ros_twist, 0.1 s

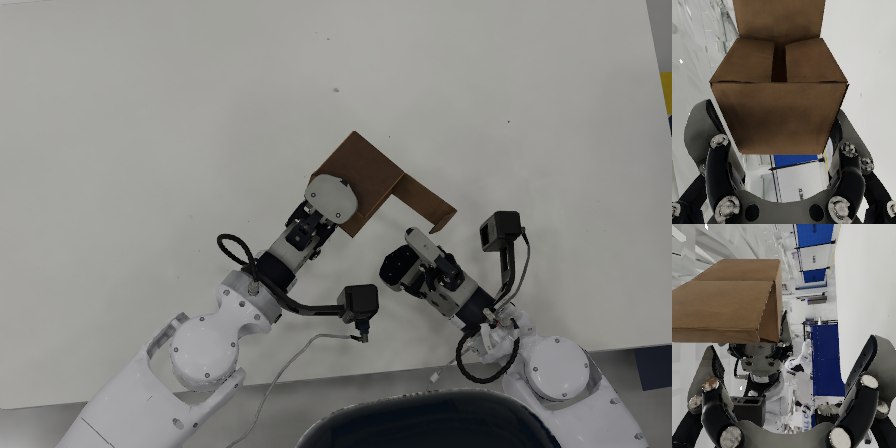R 427 -76 144, 77 64 8, -2 16 -99, 114. L 483 -13 202, 66 -74 -14, -4 15 -99, 90. Camera 196 39 1297, 23 -4 -97, -17 -99 0

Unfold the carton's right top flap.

right_twist: {linear: {x: 0.056, y: 0.057, z: -0.001}, angular: {x: 0.00, y: 0.00, z: 0.00}}
right_gripper: {position: 0.116}
left_twist: {linear: {x: -0.001, y: 0.005, z: 0.005}, angular: {x: -0.28, y: 0.25, z: 0.07}}
left_gripper: {position: 0.049}
